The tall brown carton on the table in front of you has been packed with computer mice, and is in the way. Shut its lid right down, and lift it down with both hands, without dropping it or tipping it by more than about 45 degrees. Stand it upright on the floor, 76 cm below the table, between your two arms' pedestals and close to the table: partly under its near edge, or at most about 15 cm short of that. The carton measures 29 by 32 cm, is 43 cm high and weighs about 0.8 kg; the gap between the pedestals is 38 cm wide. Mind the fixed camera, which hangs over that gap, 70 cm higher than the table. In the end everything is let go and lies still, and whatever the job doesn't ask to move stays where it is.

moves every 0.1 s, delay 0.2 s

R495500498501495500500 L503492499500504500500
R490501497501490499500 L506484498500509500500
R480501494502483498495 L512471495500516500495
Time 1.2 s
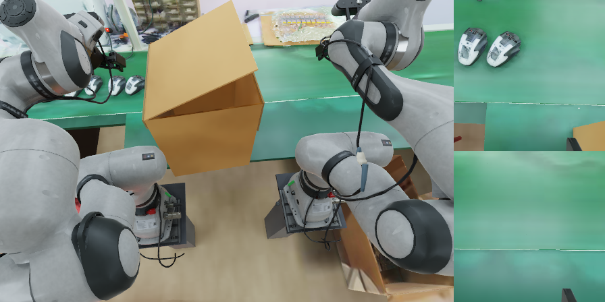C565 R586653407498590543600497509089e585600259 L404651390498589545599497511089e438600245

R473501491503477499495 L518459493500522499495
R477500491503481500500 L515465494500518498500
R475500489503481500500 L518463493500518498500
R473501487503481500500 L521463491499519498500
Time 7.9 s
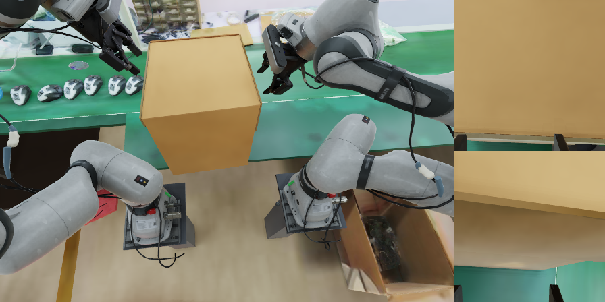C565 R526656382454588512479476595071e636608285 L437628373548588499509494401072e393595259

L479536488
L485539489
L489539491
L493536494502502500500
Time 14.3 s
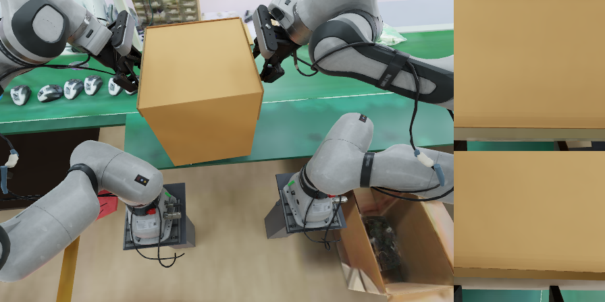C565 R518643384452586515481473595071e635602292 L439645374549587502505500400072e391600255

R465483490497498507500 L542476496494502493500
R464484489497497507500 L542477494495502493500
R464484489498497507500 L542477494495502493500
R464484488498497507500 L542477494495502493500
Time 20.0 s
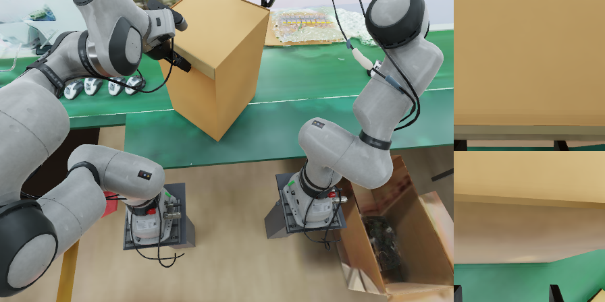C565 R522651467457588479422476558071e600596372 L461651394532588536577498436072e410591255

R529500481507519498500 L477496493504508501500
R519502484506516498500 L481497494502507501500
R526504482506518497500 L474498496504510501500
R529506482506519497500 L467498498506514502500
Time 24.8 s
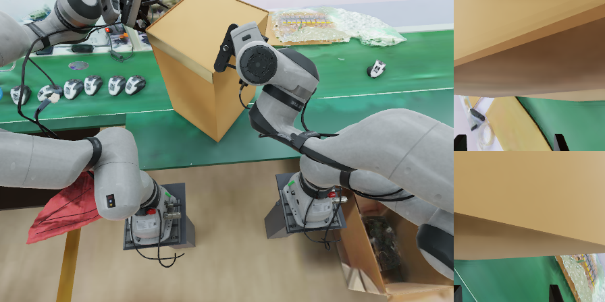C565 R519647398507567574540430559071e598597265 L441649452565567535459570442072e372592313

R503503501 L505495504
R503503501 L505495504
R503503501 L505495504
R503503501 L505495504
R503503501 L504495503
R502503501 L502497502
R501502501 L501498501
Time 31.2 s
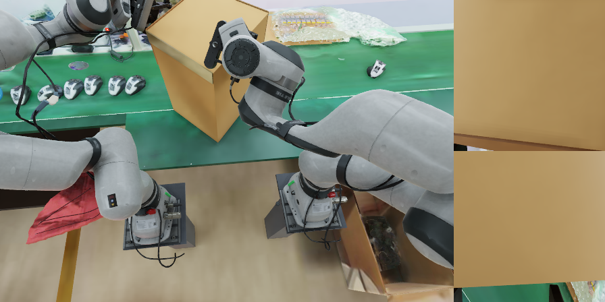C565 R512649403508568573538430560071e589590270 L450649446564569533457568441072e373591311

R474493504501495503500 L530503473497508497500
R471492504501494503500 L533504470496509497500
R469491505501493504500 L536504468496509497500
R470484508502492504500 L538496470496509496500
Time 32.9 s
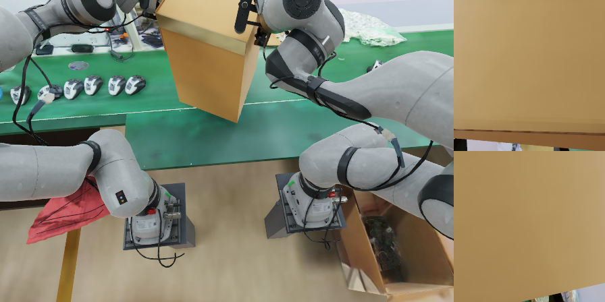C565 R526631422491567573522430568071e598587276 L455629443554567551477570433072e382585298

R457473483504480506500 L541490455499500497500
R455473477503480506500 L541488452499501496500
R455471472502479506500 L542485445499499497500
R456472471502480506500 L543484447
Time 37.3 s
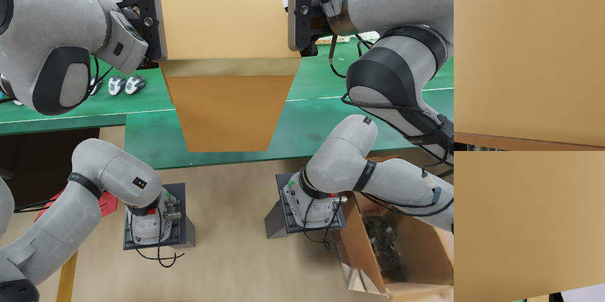C565 R533603377462568562492431572071e636622272 L459603368528569567507568427072e387625239

R459488442494487507500 L550488452495512495500
R460488440494487507500 L550488450495512495500
R460491451494487507500 L550491461495511495500
R461492445494488507500 L550492455495511495500
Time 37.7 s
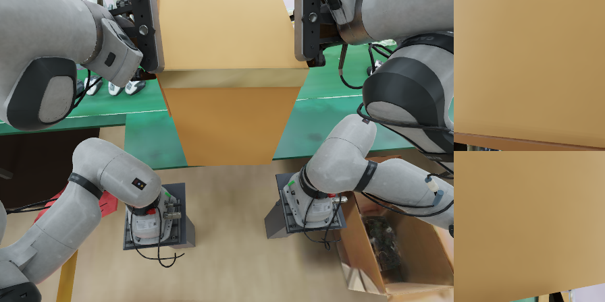C565 R533601366462570560492433574071e637625271 L460601357528571565507566425072e386629239

R462492439494488507500 L550492448495512495500e486494512
R462491431494488507500 L550491441495512494500e484497513
R462492439494488507500e517497523 L550491449495512494500
R463493438495488507500e518498524 L550493447496512494500
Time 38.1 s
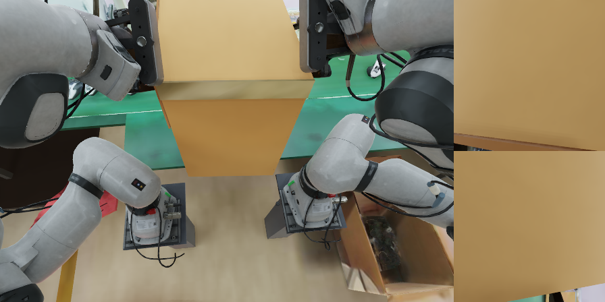C565 R534600358462571559492434575071e638628271 L460600349528572564507565424072e385632238

R463496437495488507500 L550495445496512494500
R464498432495488506500 L550497440496511494500
R464498442495488507500 L549497450496511494500e484493514
R464501441496489506500 L549500449497511494500e482494516
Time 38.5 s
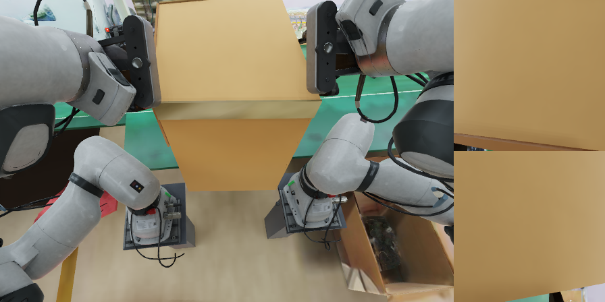C565 R535599346463572558492435575071e640631272 L461600337528572563507564423072e381637239

R465504439496489506500e516498523 L550503448497511494500
R466508434495490506500e518498526 L550505443496511494500
R465505444495489507500 L549503452496511494500e482490518
R465508444496488507500 L549506451497510494500e481491519
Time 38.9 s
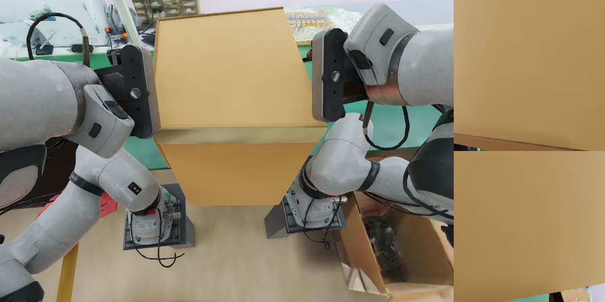C565 R536601334463572559492435575071e642635273 L462602326529572563507564424072e377642241

R466511443497489507500 L549509450498510494500
R467515438497490506500e516497527 L550513445498510495500
R466511447497490506500e516491529 L549509454498510495500e481486522
R466513448498489506500 L549511454499510494500e480487523
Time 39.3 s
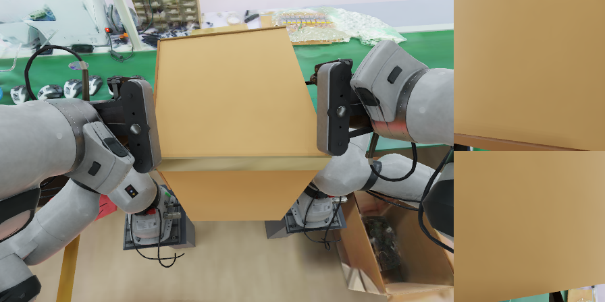C565 R537605321463572559492434575071e646638278 L463606313529572563507565424072e371647246

R467516447498489506500 L549514453499510494500
R467520443499490506500e514490531 L549519449500510495500
R467516451499490506500e513485531 L548515457500509495500e483483523
R467518451500490506500 L548517458501509495500e484483523
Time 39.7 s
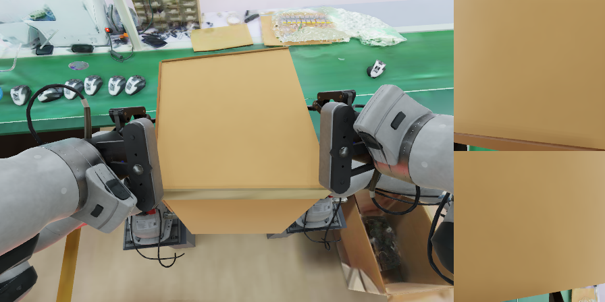C565 R538610312463570561492433574071e649640283 L464611304530570565507566425072e365650251

R466521451499490505500 L547521457501509494500
R466526448499491505500e508479528 L547526454501508495500
R465521457499491504500e506472529 L546520462500508495500e490478519
R465523458499491504500 L546522464500508495500e491477518
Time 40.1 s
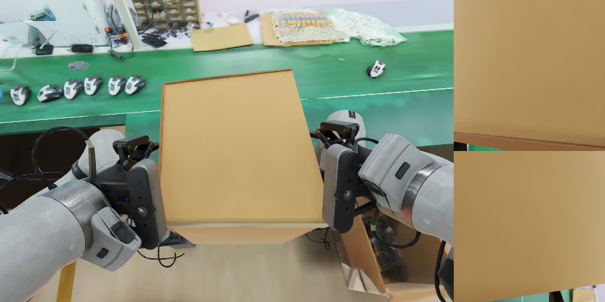C565 R539617300462567563493429571071e653641290 L465618293531567567506569428072e359652259

R465526458497491504500 L546525463499508495500
R466532454497492503500e501468523 L547530459498507495500
R466526462496493503500e499466521 L547523466498507496500e494464515
R466528464496493503500 L547525468498506496500e495461515
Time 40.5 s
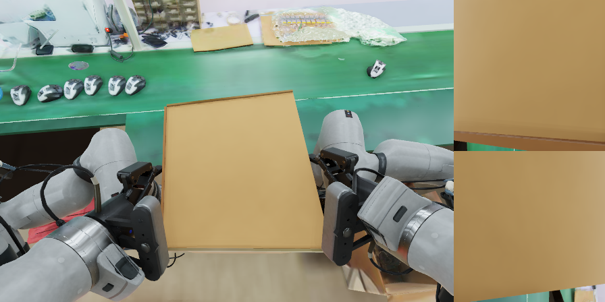C565 R540624291461565565493427568071e654639295 L466626284533565568506571430072e355653265

R466531463495493504500 L547529468497506496500
R466537460495493504500e497473514 L547535465497505496500
R466529467496492504500e497474513 L547526471497505496500e499455512
R466530470497492505500 L547527474498505496500e500455511
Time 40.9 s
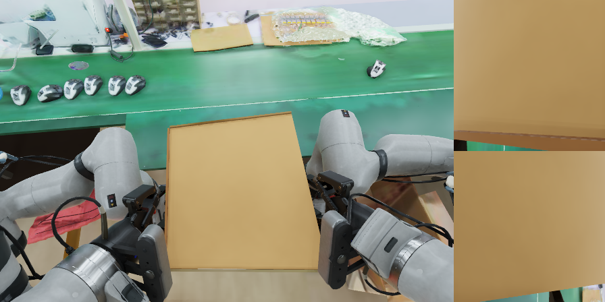C565 R540632285461565565493427569071e655636300 L466634278534565569506571430072e352651270

R465533470496492505500 L547531475498505496500
R465539467496492506500e497482507 L547538473497505495500
R464530472496492506500e496482506 L546529479498505495500e504456507
R463530475497492506500 L546530482498505495500e505459506
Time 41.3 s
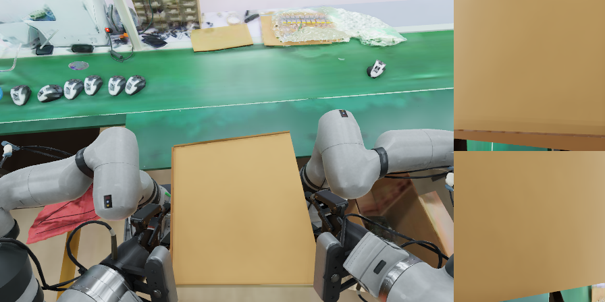C565 R542644278462566565493428569071e655633303 L468645270533565568506571430072e350645277

R462532477496492506500 L546532483498505495500
R461539475496492507500 L546539482498505495500
R461529479496491507500 L546530486498505495500e508469495
R460529482497491507500e498493498 L546530489499505494500e508474492
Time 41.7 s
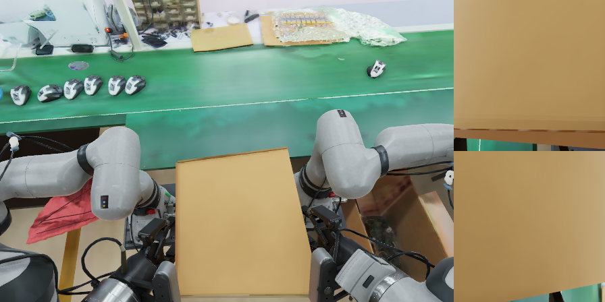C565 R542656273463566565494428569071e655631305 L468656266534565568506570429072e349640282

R459530483497491508500e498494498 L546532491499505494500
R459536482497491508500 L546539491499505494500
R459525485497491508500 L546529494499505494500
R458525487498491508500 L547529497500505493500
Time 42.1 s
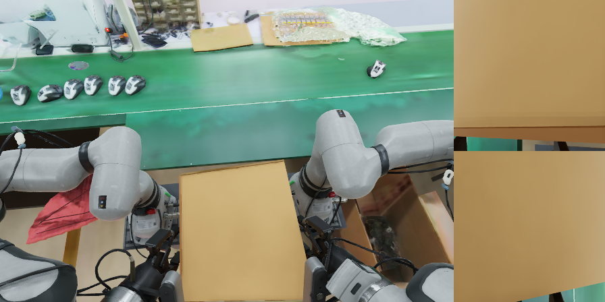C565 R543668270463566565494428569071e655630306 L469668262534566567506570429072e349635284

R456527489498491509500 L547531498500505493500e507493481
R455533489498490509500 L547537499500505493500e507495480
R455522490498490509500 L546526501500505493500
R454522492498490510500 L547526503500505493500
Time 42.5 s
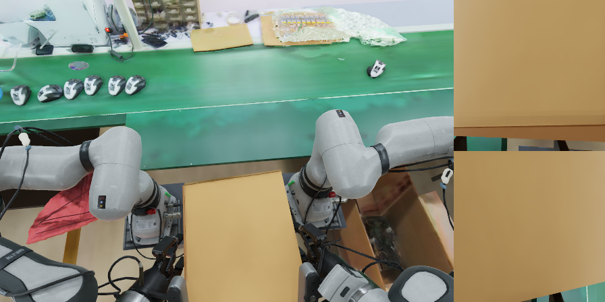C565 R543680268464567565493429570071e654629306 L469680260534566567506570429072e350633284

R453523492498490510500 L548528504500505493500
R452529492498490510500 L549534504500505492500
R452518493499490510500 L549523506501505492500
R451518494499490510500 L550524507501505493500
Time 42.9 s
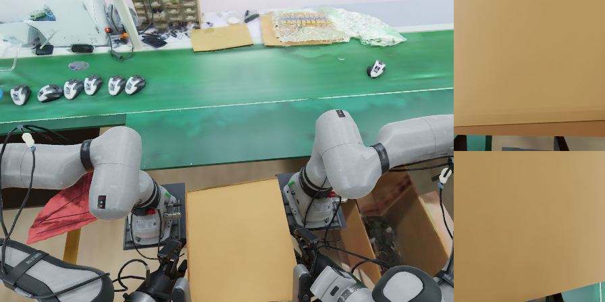C565 R543691268463567564493429570071e654629305 L469690259534566567506569428072e350632284

R450520493499491510500 L550526507501505493500
R449526492499491510500 L551532507501505493500
R448515493500491510500 L550522508502505493500
R447516494500491510500 L550522509502505493500
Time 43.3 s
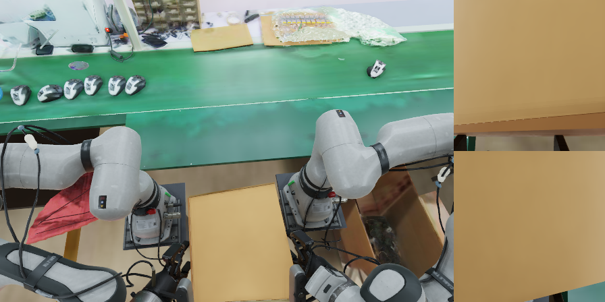C565 R544705267463568564493429571071e654629304 L470704258535566566506569428072e351631281

R447518493500491511500 L550524509502505494500
R447524492499491511500e497520473 L550530508502505494500
R447514493500490511500e498520476 L550521508502505493500
R447515492500490511500 L549522507502505493500
